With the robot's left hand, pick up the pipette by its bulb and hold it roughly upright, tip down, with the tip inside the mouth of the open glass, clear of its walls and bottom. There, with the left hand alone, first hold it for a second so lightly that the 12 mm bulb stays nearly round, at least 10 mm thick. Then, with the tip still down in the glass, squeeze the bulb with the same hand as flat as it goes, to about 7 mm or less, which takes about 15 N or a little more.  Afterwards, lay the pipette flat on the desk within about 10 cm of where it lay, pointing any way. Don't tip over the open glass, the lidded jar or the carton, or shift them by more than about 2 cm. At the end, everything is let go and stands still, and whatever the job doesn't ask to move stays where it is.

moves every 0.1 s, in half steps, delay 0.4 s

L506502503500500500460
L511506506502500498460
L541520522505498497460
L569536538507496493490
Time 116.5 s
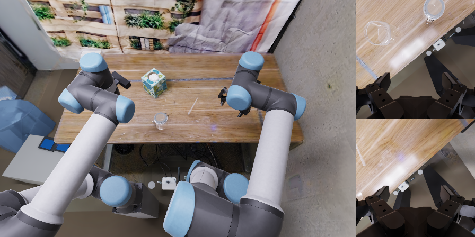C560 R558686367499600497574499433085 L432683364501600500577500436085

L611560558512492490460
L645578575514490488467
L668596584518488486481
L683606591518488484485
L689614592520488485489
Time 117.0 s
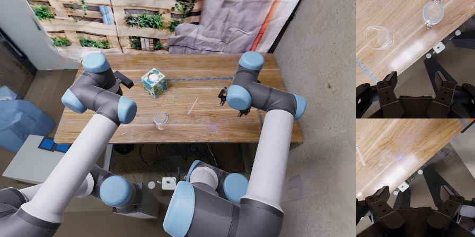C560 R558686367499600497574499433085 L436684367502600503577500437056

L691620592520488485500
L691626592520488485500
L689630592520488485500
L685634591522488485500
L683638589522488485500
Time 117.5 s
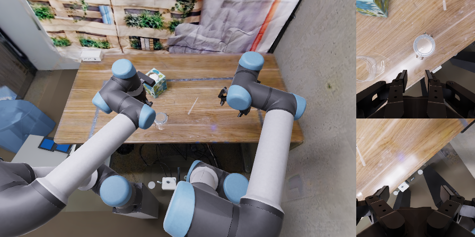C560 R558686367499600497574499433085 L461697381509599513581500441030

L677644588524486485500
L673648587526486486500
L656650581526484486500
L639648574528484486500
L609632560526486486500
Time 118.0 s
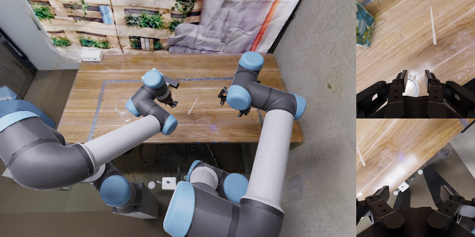C560 R558686367499600497574499433085 L490715396516595525585500447030

L582616548526486488500
L552586532520490491500
L530562518515492492500
L513540508509496495500
L504526503
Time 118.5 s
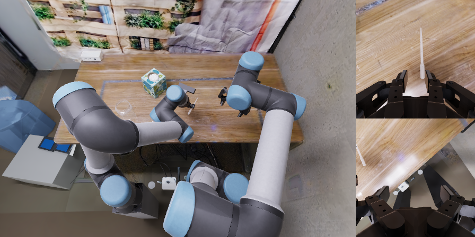C560 R558686367499600497574499433085 L513736408521589540588500453030

L500518498
L498512498
L497510495
L497508495
L497508495
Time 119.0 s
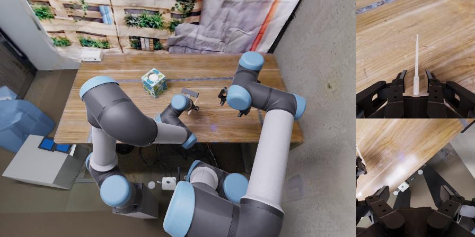C560 R558686367499600497574499433085 L518744412524585548590499457030

L497506495
L498504498
hold
hold
hold
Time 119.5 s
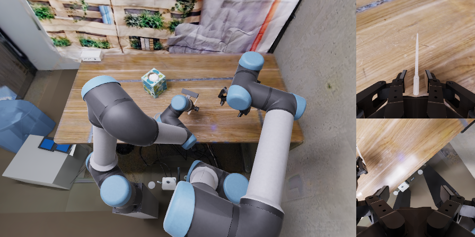C560 R558686367499600497574499433085 L518745411523585548590500457030

hold
L500504500
L500510498
L499528494500504500500
L497542492
L497548492
L497550492500504500500
L499540494
L499530494
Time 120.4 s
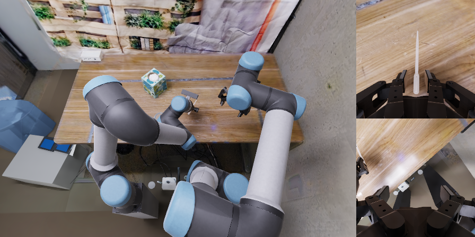C560 R558686367499600497574499433085 L518747411523585548590500456030

L501518496
L500510498
L500506498
hold
L500502500500502500482
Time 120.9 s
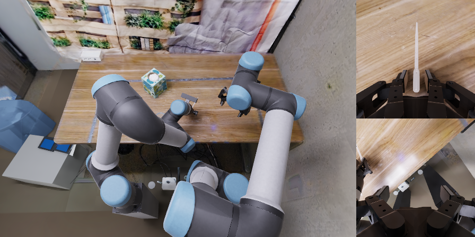C560 R558686367499600497574499433085 L517753410524585547589500455030

L500500500500502500482
L500500500500502500482
hold
L500500500500500500489
hold
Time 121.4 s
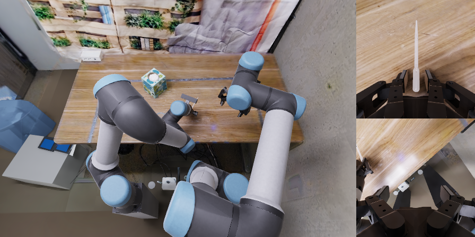C560 R558686367499600497574499433085 L517754410524585547589500455030

hold
L498494502
L498488502498498502500
L494460501493500503500
L492430501489500505500
L480386499480500509500
L468352497474500512500
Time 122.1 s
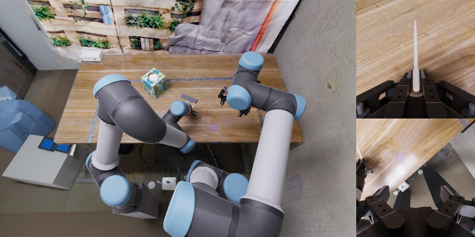C560 R558686367499600497574499433085 L517754409524585547589500454012

L450336497467500518500
L436328495461500519500
L434348495463500519500
L436368495465500517500
L450402495474500512500
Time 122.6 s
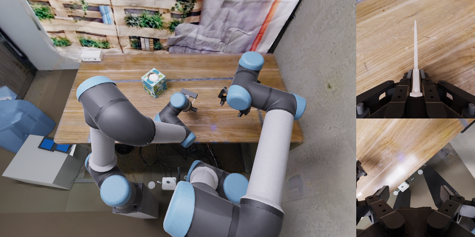C560 R558686367499600497574499433085 L515744409521589540589500454012

L464430497483500508500
L480454499489500505500
L490470501
L496480501
L500484502
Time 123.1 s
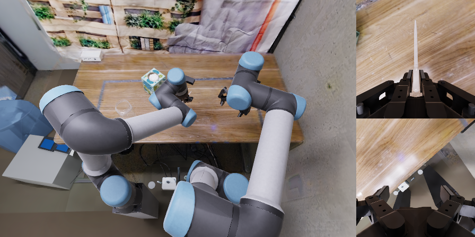C560 R558686367499600497574499433085 L506724408511597523589500454012

L502488502
L502490502
L502492502
L502496502
hold
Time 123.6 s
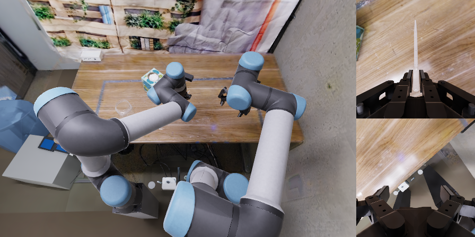C560 R558686367499600497574499433085 L503721408510598519589500454012

hold
hold
hold
L496498499
L492492499496500501500
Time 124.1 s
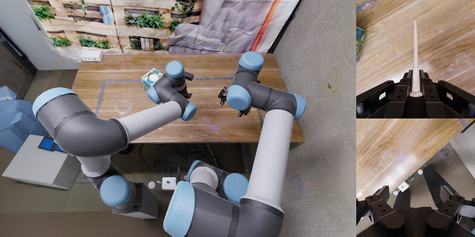C560 R558686367499600497574499433085 L504719409510598519589500454012

L468468495487500508500
L448446495476500513500
L410416491461500521500
L380392489448500527500
L350382487437500531500
L329376484430498537500
L313384481426498538500
L303392482424498540500
L295406481422500537500
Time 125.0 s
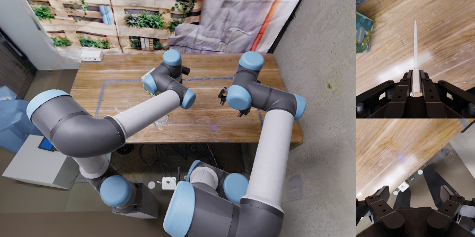C560 R558686367499600497574499433085 L494711408502600505589500454012

L288418482422500537500
L282434481424500536500
L280446483426500536500
L290462484435500533500
L300476486441500530500
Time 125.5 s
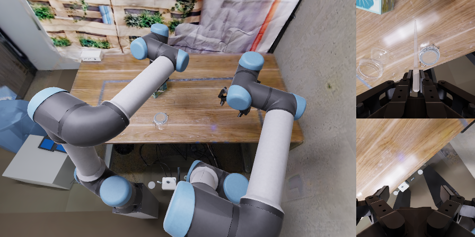C560 R558686367499600497574499433085 L467694406483593468589501454012

L332490488454500524500
L360498492463500519500
L402504494474500512500
L434506497483500508500
L462506499489500505500
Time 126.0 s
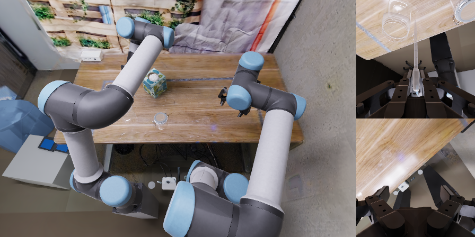C560 R558686367499600497574499433085 L435686404468572438589500454012

L478504499493500503500
L488504500
L494504501
L498504502
L498504500
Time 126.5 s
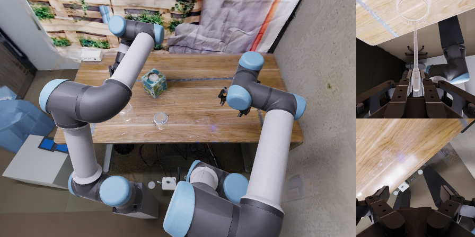C560 R558686367499600497574499433085 L420686403464561430589500454012

hold
hold
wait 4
L500506500
L500510500
L500532500
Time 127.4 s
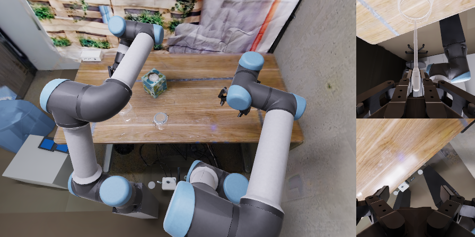C560 R558686367499600497574499433085 L419686403463560429589500454012

L498552498
L498574498
L498588498
L498588498
L498582498
L498562498
L498544500
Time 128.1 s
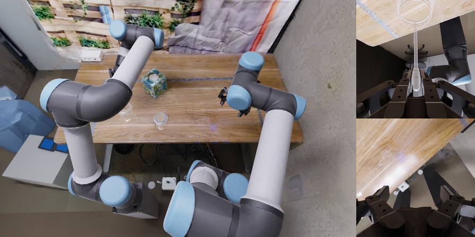C560 R558686367499600497574499433085 L419692403463560429589500454012

L498526500
L498514500
L500508500
L500504500
hold
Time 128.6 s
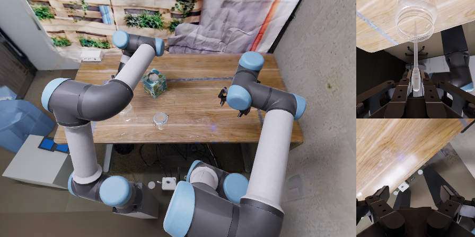C560 R558686367499600497574499433085 L419702402463560429589500454012

hold
hold
hold
hold
hold
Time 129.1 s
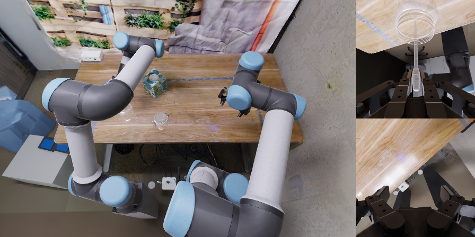C560 R558686367499600497574499433085 L419704402463560429589500454012

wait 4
L500498500500500500488
L500498500500500498488
L500500500500500498488
hold
L500500500500500500494
L500500500502500500494
L500500500502500500494
hold
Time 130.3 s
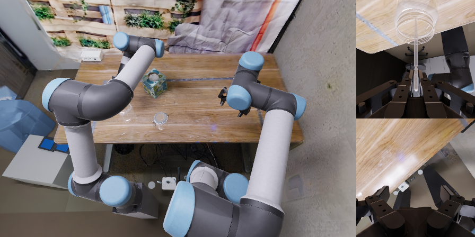C560 R558686367499600497574499433085 L419704402464560429589500454006

hold
hold
hold
hold
hold
hold
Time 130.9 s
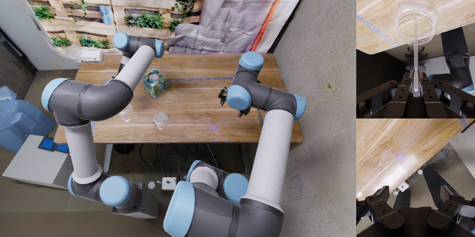C560 R558686367499600497574499433085 L419704402464561429589500454006

L500492500
L500486500
L504452501
L508418501
L544396504515500492494
L580386507531500484494
L628422510550500475494
L662462513566500465494
L688508515574500462494
L700544514577500458494
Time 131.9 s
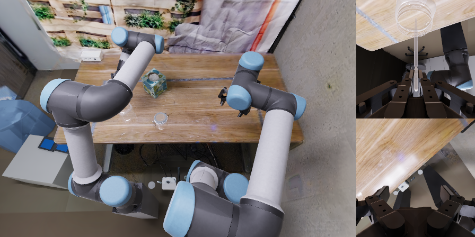C560 R558686367499600497574499433085 L420696402464562430589500454006

L706572515577500458494
L706588513574500460494
L704602513572500460494
L703610511570500461494
L701616510568500461494
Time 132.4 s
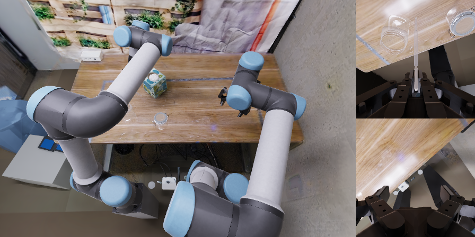C560 R558686367499600497574499433085 L443692404476586455589501454006

L697622510568500463494
L693628509568500463494
L687634508566500465494
L677642507566500465494
L667648506563500467494
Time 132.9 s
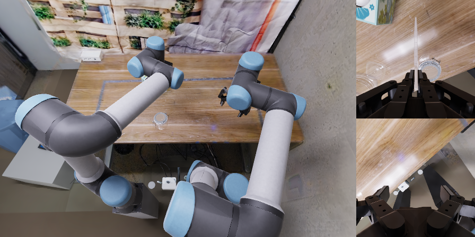C560 R558686367499600497574499433085 L474707407495599491589501455006

L645650504557500470494
L625650504550500473494
L593640501535500481494
L569630500522500487494
L543608498511502493494
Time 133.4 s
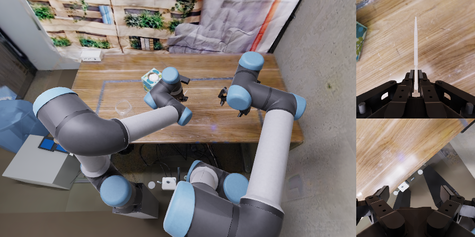C560 R558686367499600497574499433085 L502728409513596526589501455006

L527590498505502497494
L514566498
L506546499
L502530498
L500520498
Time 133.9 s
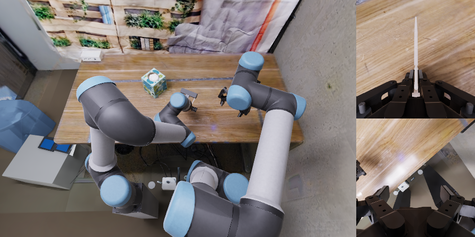C560 R558686367499600497574499433085 L516747410522588543589500455006

L500514498
L500510498
L500508498
L500504498
hold
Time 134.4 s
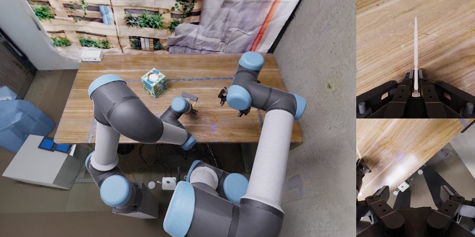C560 R558686367499600497574499433085 L517753410523587543589499454006

hold
hold
hold
L500498500500500500540
L500498500502500500540
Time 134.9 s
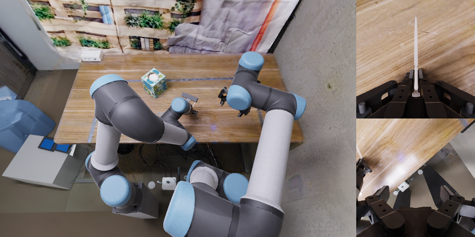C560 R558686367499600497574499433085 L517754409523588543589500454006

L500492500502500500540
L498486500502500500540
L497462495500498500540
L493438491500498500540
L492412485500498500540
L491392480500500500539
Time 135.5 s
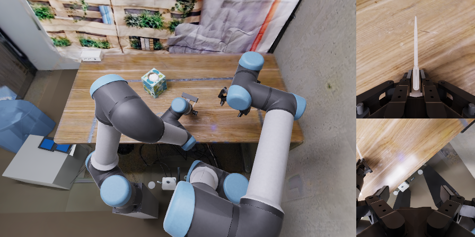C560 R558686367499600497574499433085 L517754409522588543589500454019

L490402482500500500536
L492418487500500500526
L493444491502500500512
L497466495
L498480500
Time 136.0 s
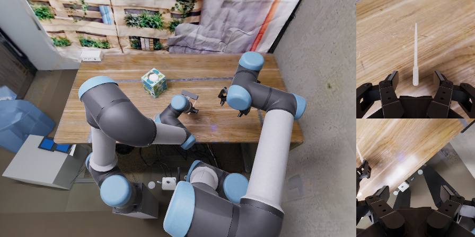C560 R558686367499600497574499433085 L516745408522588543589500454066

L500488500
L500492502
L500494502
L500494502
hold
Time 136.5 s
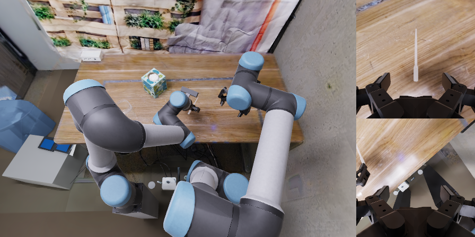C560 R558686367499600497574499433085 L515738406522588543589501454085

hold
hold
hold
hold
hold
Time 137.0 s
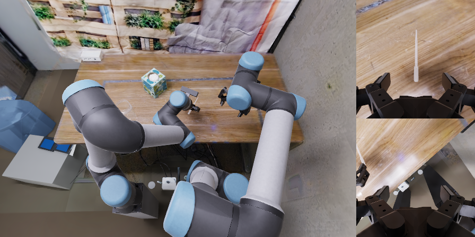C560 R558686367499600497574499433085 L515737406522587543589501454085

hold
hold
hold
hold
hold
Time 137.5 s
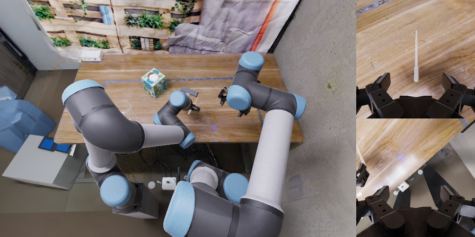C560 R558686367499600497574499433085 L515737406522587543589501454085

hold
hold
hold
hold
hold
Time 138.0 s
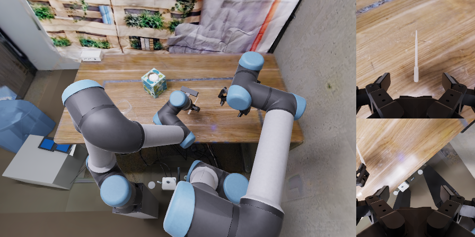C560 R558686367499600497574499433085 L515737406522587543589501454085

done
